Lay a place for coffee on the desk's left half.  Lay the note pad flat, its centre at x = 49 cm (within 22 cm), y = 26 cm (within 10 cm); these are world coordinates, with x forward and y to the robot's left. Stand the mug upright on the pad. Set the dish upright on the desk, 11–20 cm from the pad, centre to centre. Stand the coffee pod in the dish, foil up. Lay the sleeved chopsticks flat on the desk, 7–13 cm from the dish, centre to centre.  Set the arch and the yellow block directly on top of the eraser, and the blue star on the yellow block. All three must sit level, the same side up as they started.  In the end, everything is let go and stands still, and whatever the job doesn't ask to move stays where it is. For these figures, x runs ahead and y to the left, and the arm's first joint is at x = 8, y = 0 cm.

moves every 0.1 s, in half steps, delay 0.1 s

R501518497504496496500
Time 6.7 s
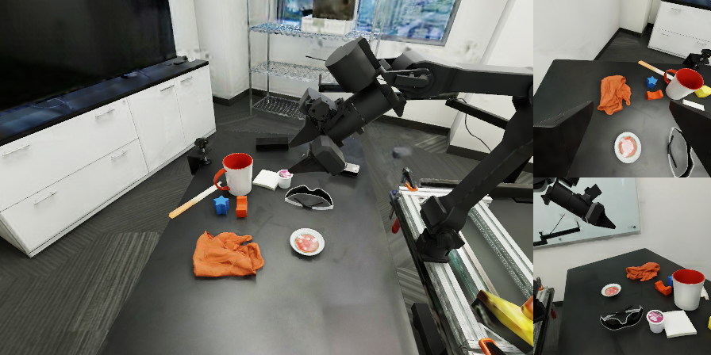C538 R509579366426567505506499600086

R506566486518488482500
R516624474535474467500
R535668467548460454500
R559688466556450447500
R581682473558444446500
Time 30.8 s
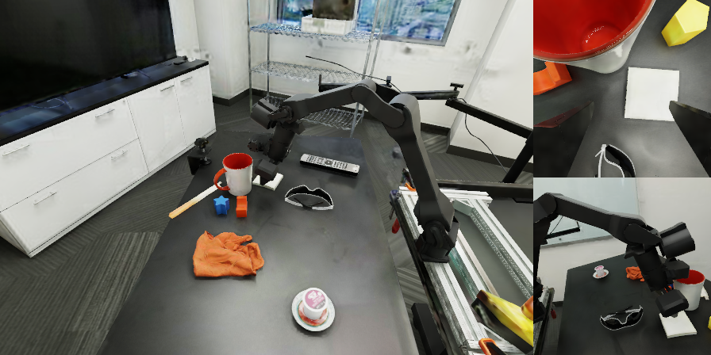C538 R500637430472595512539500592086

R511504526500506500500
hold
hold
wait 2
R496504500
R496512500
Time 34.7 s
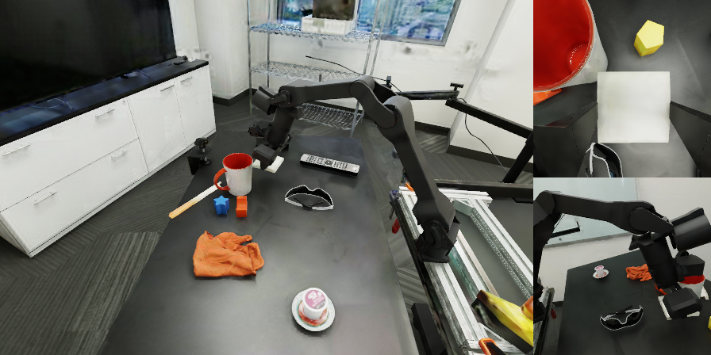C538 R498628434473595512541500591072

R500470500
R500470500
R500470500
R502472499
R500472500
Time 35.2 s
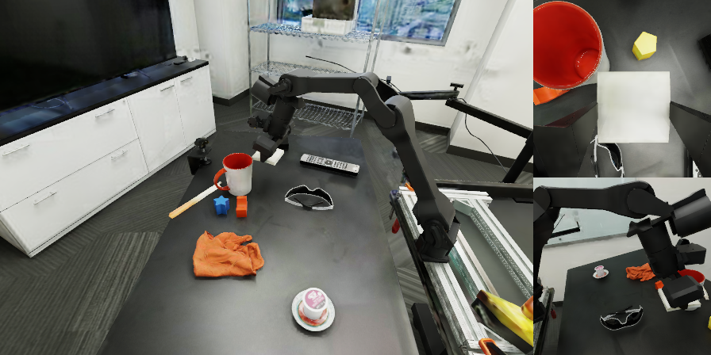C538 R498621434473595512541500591072

R501472497
R501472497
R501472497
R500476500
R500480500
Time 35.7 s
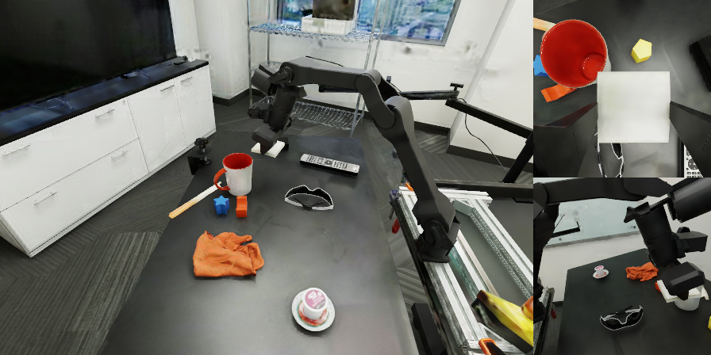C538 R498614434473595512541500591072

R500490500
hold
hold
hold
R502494499
R504488498
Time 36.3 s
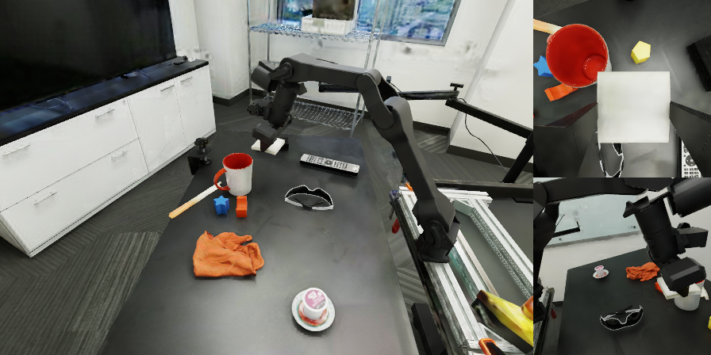C538 R498612434473595512541500591072

R505480497
R506476495
R508476494
R508476494
R508476494
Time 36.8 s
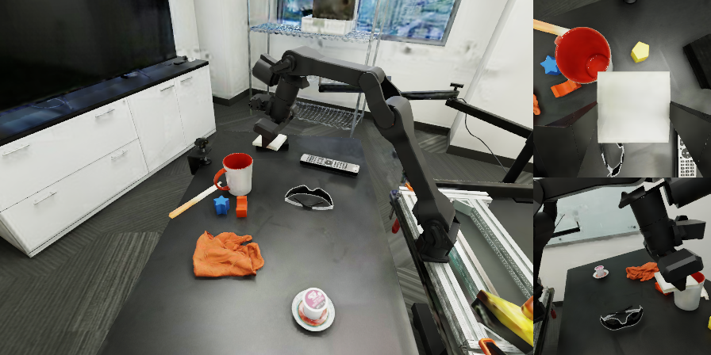C538 R500608433473595512541500591072

R508476494
R505478493
R504482496
R504490498
R502496499
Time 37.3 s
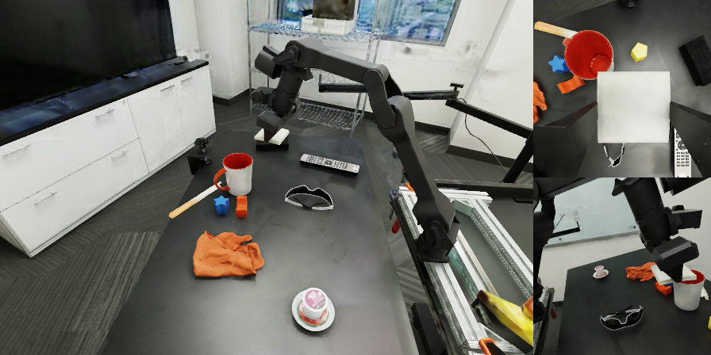C538 R501603432473595512541500591072

hold
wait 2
R494502492
R475510472
R452520444499496498500
R430532410499492498500
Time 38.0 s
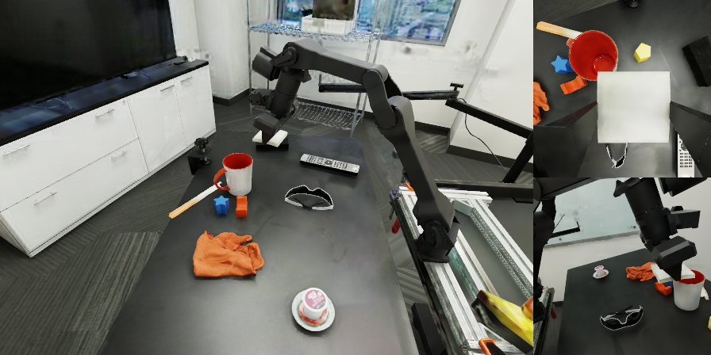C538 R498604428473595512540500591072

R416542381497488499500
R411550352497488499500
R415554326497486499500
R426560302499486498500
R440564286499484498500
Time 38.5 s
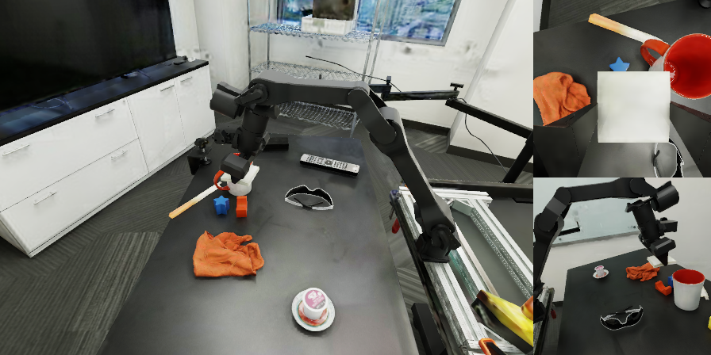C538 R477617388473596508529500596072

R460564276499484498500
R485564273498486501500
R506560278498486501500
R526558293498486501500
R540552315499486503500
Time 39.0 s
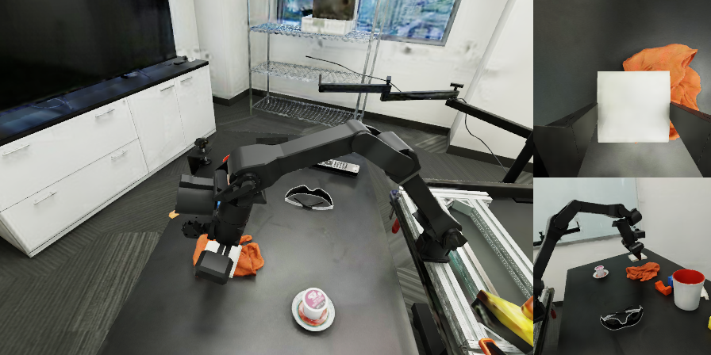C538 R473631337472596505517500599072

R547546343499490503500
R544538373499492503500
R538528410500494500500
R525516447
R509506482
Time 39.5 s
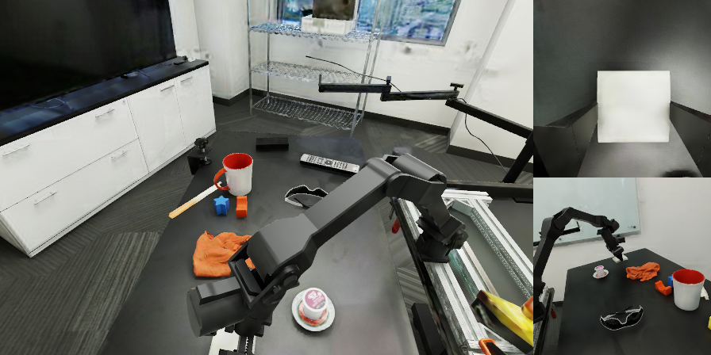C538 R484640304470595503508500600072

hold
hold
hold
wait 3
R499508498
R499516498
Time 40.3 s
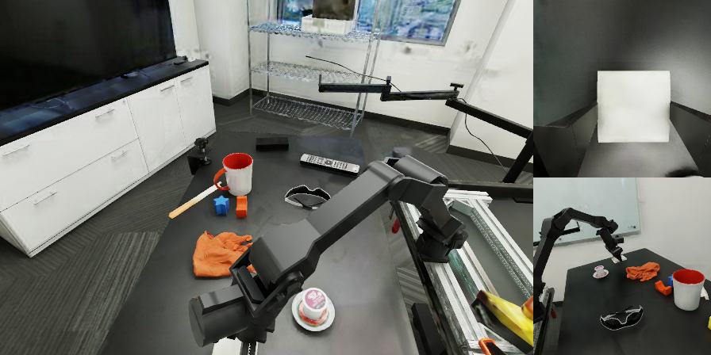C538 R484641303470595503509500600072

R502522499
R501524502
R500516500
R500512500
R500512500
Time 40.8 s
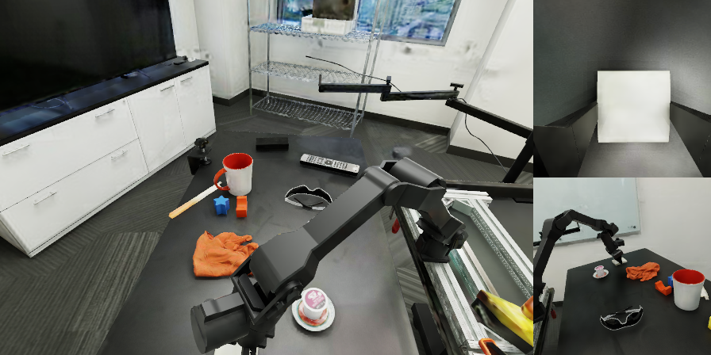C538 R484645303470595503509500600072

R501508502
hold
R501502502500500500514
R502502499500500500514
R500500500500500500510
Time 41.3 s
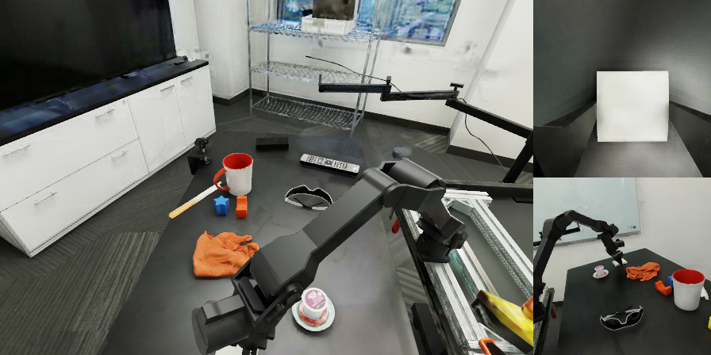C538 R484646303470595503509500600088

hold
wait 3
R502494499
R504488498
R504480500
R505478502
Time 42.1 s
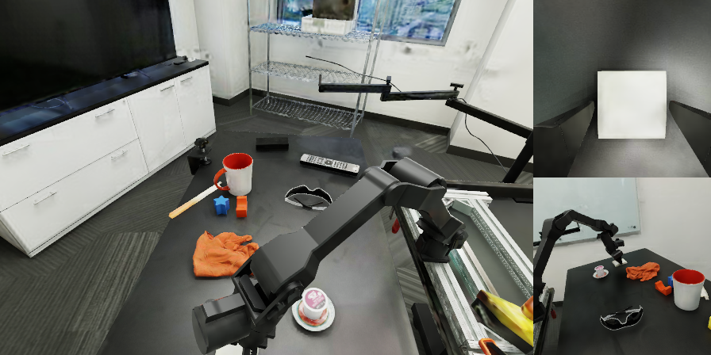C538 R485645303470595503509500600086

R504476500500500500484
R504476500500500500484
R506480499500500500475
R504484498500500500486
R502494499500500500489
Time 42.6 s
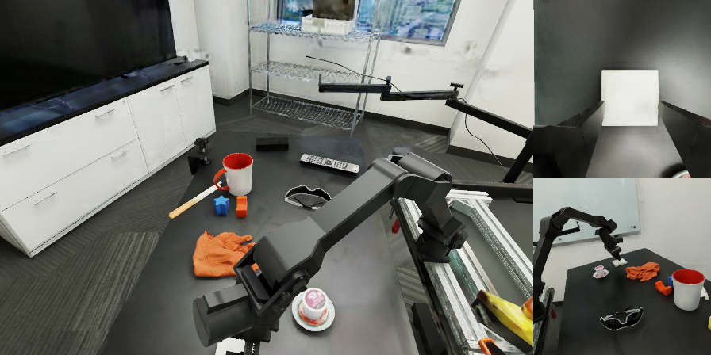C538 R486639303470595503508500600050

R500498500500500500509
hold
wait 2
R494496510
R478490538
R458480577501504502500
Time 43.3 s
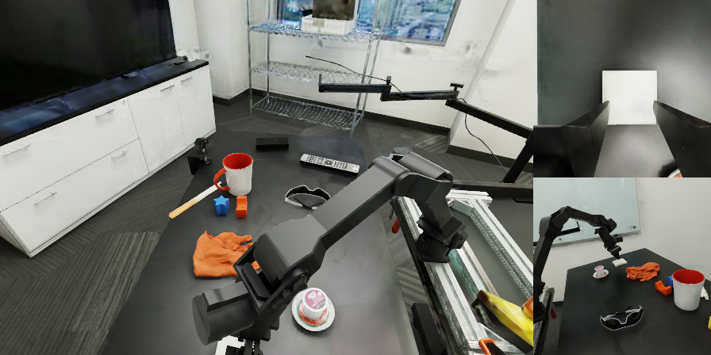C538 R485638304470595503509500600049

R442470616
R435458651502504504500
R438450681503506505500
R449446707503506505500
R466444718504506504500
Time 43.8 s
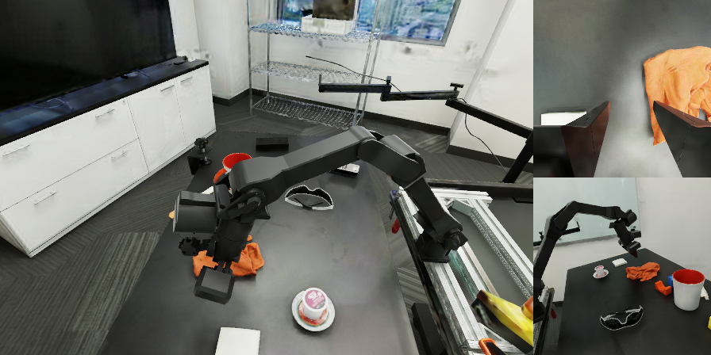C538 R471629339468595505513499599049

R486442724505506506500
R508444717508506507500
R525448707507506505500
R535450682507506505500
R539458646507504505500
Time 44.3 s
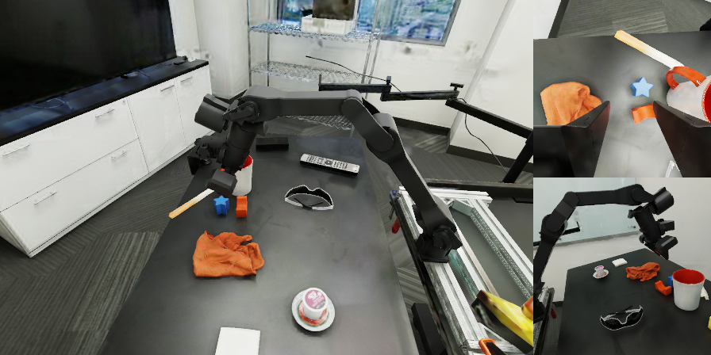C538 R471614398463592511519496598049

R537474606505502502500
R524482562
R510492524
hold
hold
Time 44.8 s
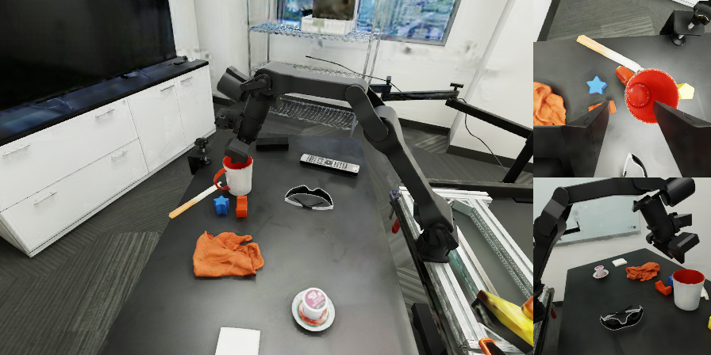C538 R476610412462592513520494598049

hold
hold
R498508501
R496514500
R494522501503500501496
R492524502
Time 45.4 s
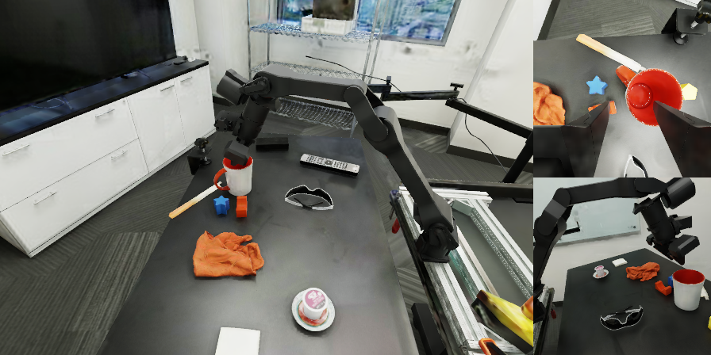C538 R476613412462592513520494598048

R492528502500500500495
R492526502
R492526502
R492526502
R492526502
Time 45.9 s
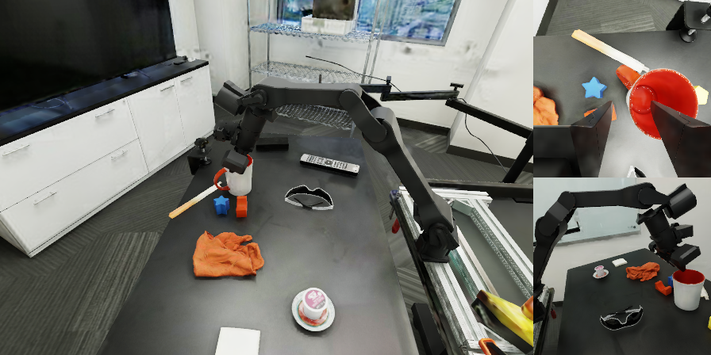C538 R474619413462591513520494598043

R492528502
R492528502
R493526504
R495518503
R495516503
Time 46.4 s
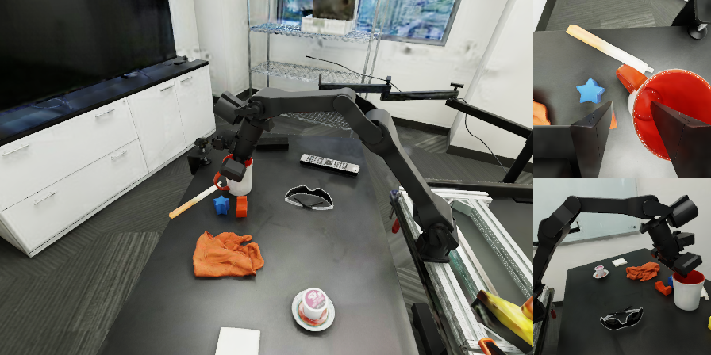C538 R472625413462592513520494598043

R496508502501500502460
R498504501501500502460
R502502499500500500472
R502500499499500498493
R500498500500500500494
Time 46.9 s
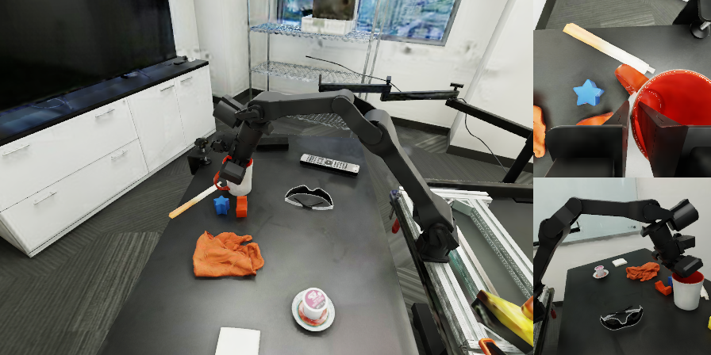C538 R472627413462591514520494598006

R500498500500500500494
R500500500500500500494
R500492500
R500486500
R500480500
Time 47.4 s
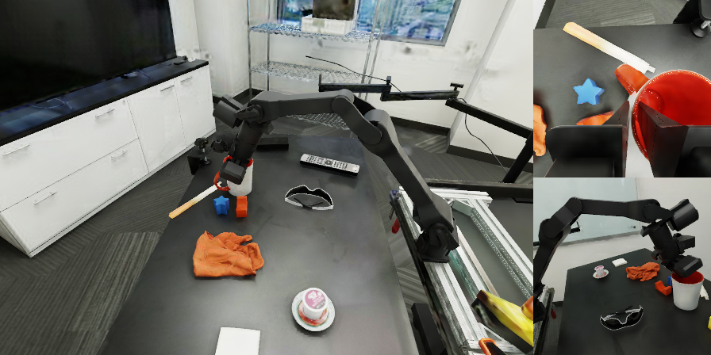C538 R472627413462592513520494598006

R502474499
R504470498
R504470498
R505470497
R507472496
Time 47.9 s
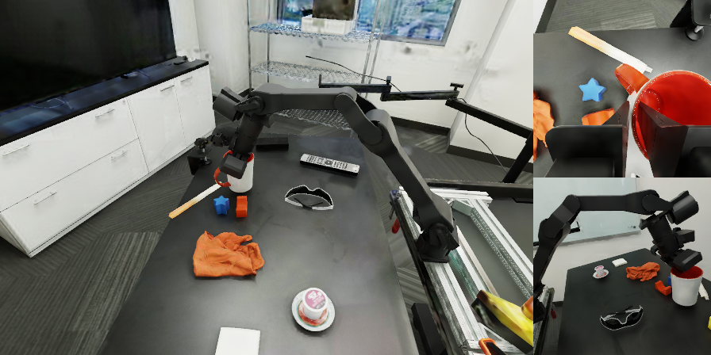C538 R473621413463592513519494598006

R507470496
R505470497
R507472496
R507472496
R505476497
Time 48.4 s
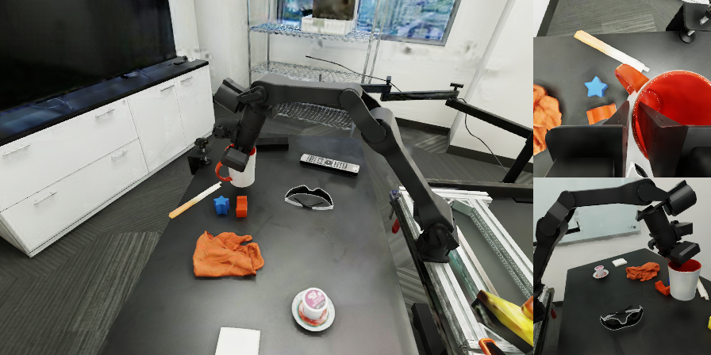C538 R475616412463592513519494598006

R505476497
R502486499
R500492500
R500494500
hold
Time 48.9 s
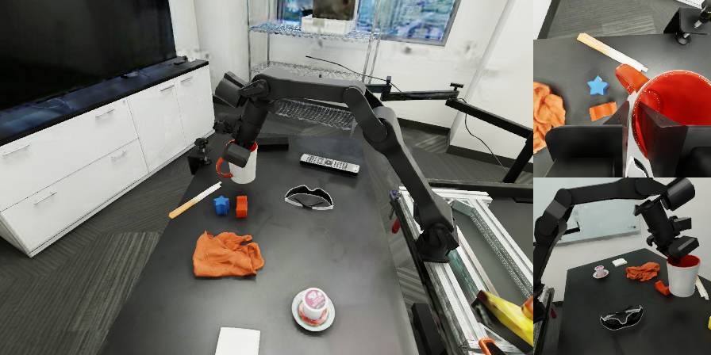C538 R475612412462592513519494598006

hold
hold
hold
hold
hold
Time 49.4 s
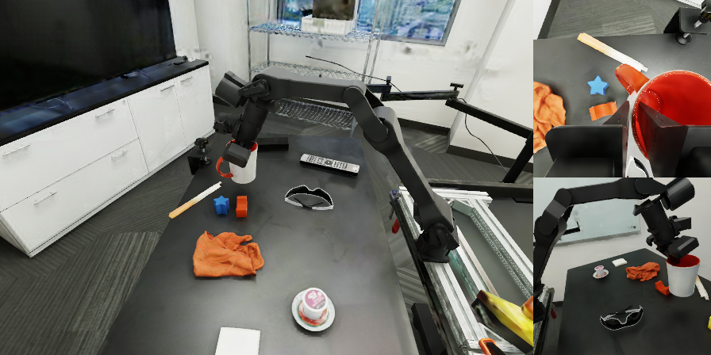C538 R475612412462592513519494598006

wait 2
R495500489500498500494
R484502454500490500494
R471502405500478500494
R463504358500468500494
R465506318500460500494
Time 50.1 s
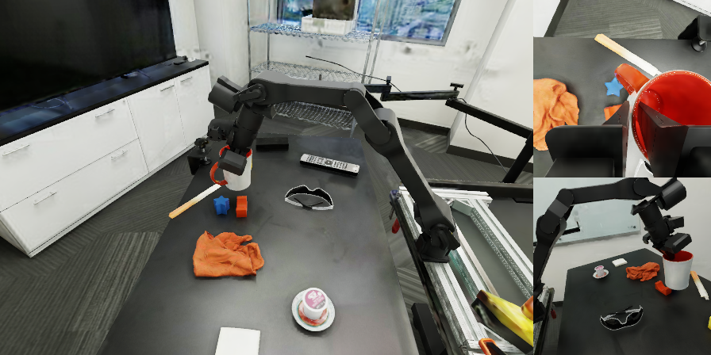C538 R472612399461592510510494599006

R475508289500454500494
R493508271500448500494
R515508260502446499494
R538510262502446499494
R558510272499446498494
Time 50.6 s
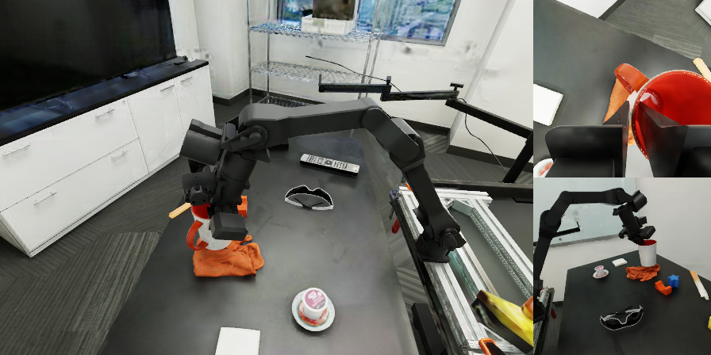C538 R470614344460592492468494595006

R571508297499450498494
R577508327500456500494
R573506361501464502494
R561506398500474500494
R539506443502484499494
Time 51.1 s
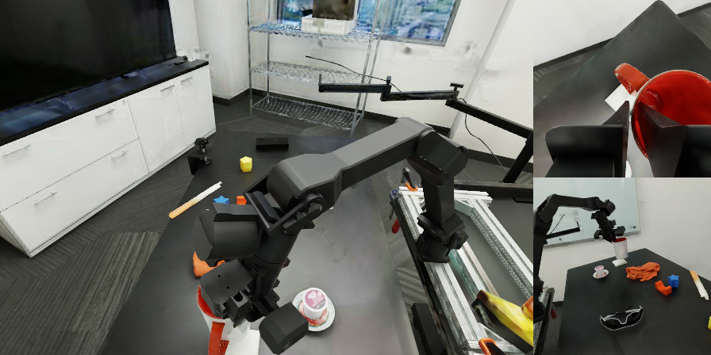C538 R489615297467592477433494574006

R514502479502494499494
hold
hold
hold
hold
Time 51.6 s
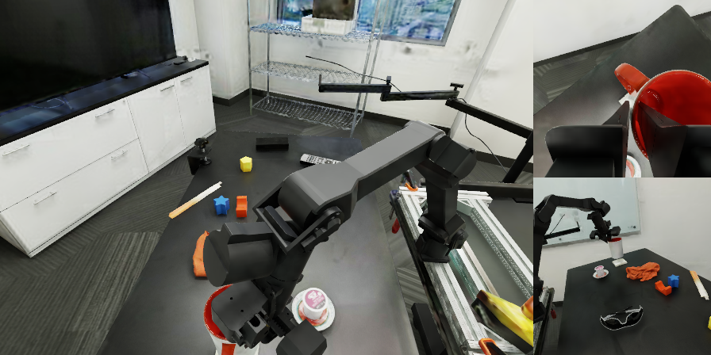C538 R491615294468592477431494572006

hold
R500508500
R498514501
R500524500
R499526498
R500526500
R500526500
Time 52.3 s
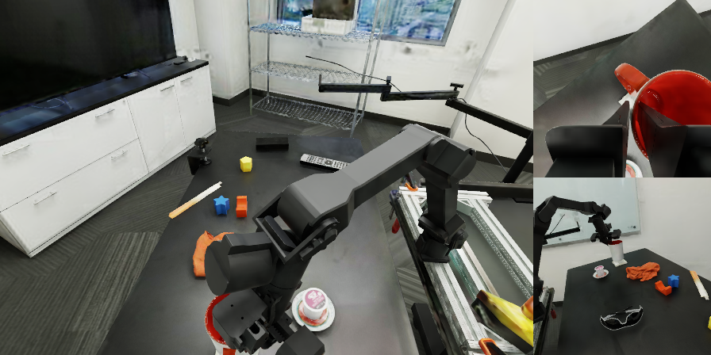C538 R491620294468592477431494572006

R500520500
R499514498
R499506498
hold
R502502499500500500524
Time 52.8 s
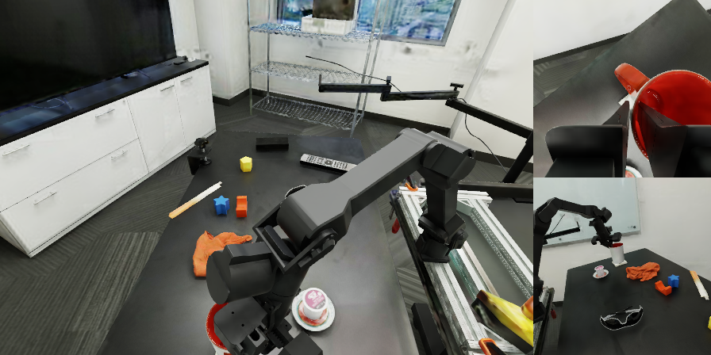C538 R490624294468592477431494572006

R501502502500500500524
R501500502500500500521
R501504502
R500504500
R502504499
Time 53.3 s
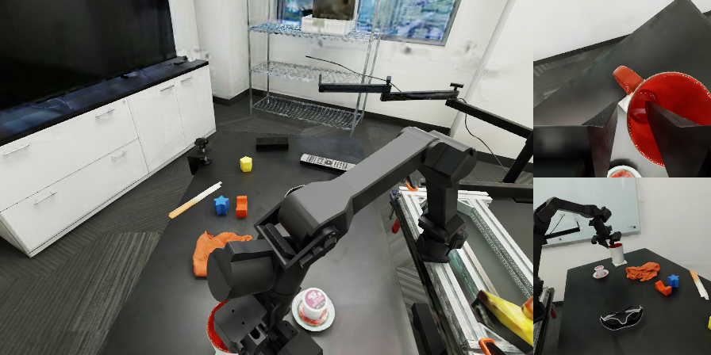C538 R490623294467591477431494572030

R503494501
R504488503
R504478503
R505474502
R504472504
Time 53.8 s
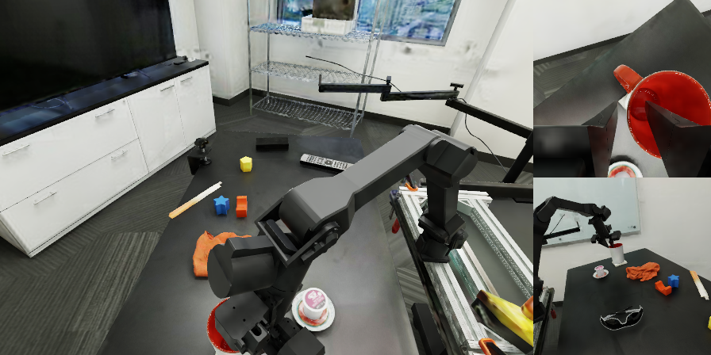C538 R491620295467592477431494572030

R504474504
R504474504500500500505
R504472504500500500505
R504472503498500501512
R504472503498500501509
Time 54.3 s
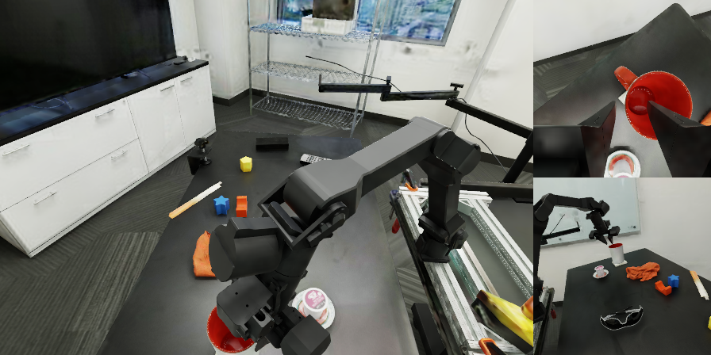C538 R492614296467592477431494573037

R506474504500500500513
R506472504500500500507
R504474504500500500513
R505474502500500500508
R506472504500500500513
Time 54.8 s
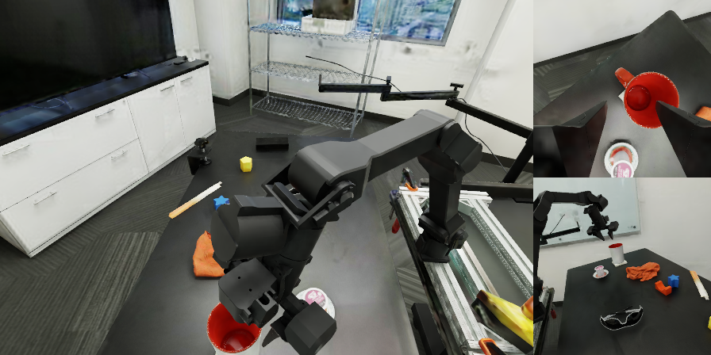C538 R493607296467592477432494573058

R506472504500500500507
R504472504501500502513
R504474503501500502508
R504476503500500500511
R504480503498500501505
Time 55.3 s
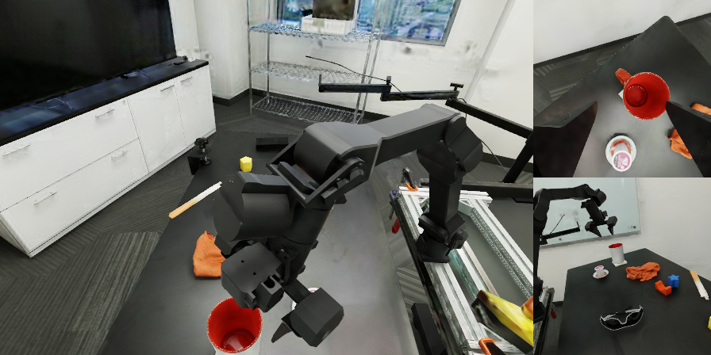C538 R494601297467591477432494573078

R503490501
hold
hold
hold
R493502508
R474514533498508501500
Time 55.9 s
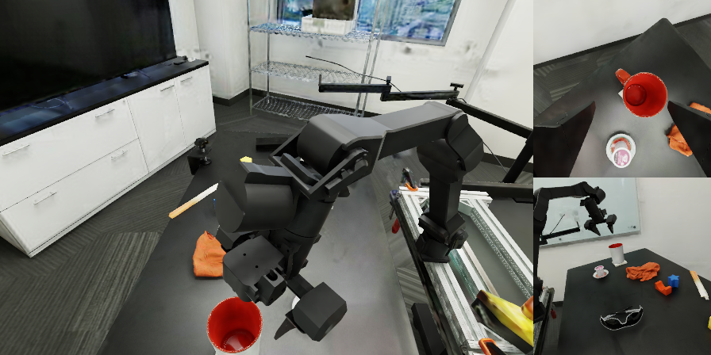C538 R495599298467591477432494573083

R449528568495516503500
R429544605493524504500
R422552639491530504500
R426560671490534507500
R441568695489536510500
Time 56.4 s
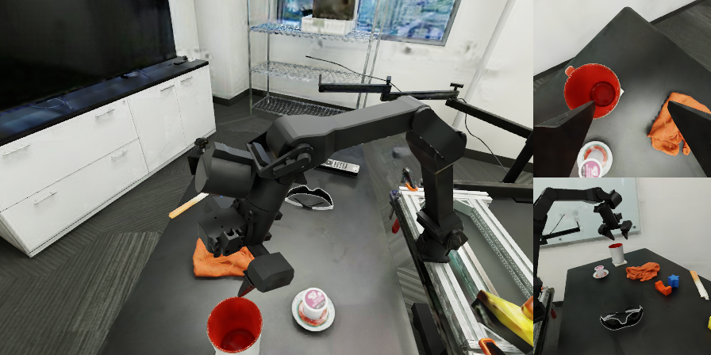C538 R480608322460589478446496584083

R461572709490538512500
R486570715491540513500
R510568708493538513500
R530562691496536513500
R545552666497532513500
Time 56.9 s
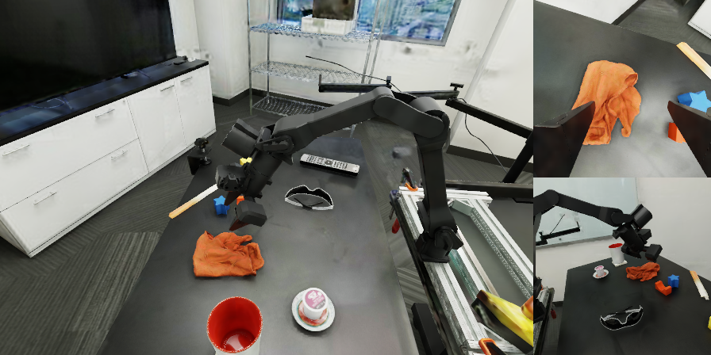C538 R476626374445583488478500598083

R548542632498526510500
R543532595499518507500
R528518555500510504500
R512506519
hold
